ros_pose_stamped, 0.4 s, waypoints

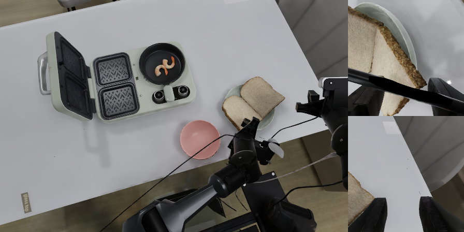R 279 -468 196, 65 -41 -63, -34 -91 25, 33. L 265 -275 48, 54 -37 -75, -55 52 -65, 46. Camera 146 -15 763, 30 -7 -95, -25 -97 -1
right_pose: {position: {x: 0.2792, y: -0.4681, z: 0.1957}, orientation: {x: 0.898, y: -0.108, z: 0.386, w: 0.184}}
right_gripper: {position: 0.0328}
left_pose: {position: {x: 0.2652, y: -0.2746, z: 0.0476}, orientation: {x: -0.385, y: 0.854, z: -0.299, w: 0.183}}
left_gripper: {position: 0.0460}

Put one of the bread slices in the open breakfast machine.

right_pose: {position: {x: 0.2791, y: -0.4680, z: 0.1956}, orientation: {x: 0.898, y: -0.108, z: 0.386, w: 0.184}}
right_gripper: {position: 0.0340}
left_pose: {position: {x: 0.2698, y: -0.2763, z: 0.0377}, orientation: {x: -0.364, y: 0.848, z: -0.321, w: 0.211}}
left_gripper: {position: 0.0456}
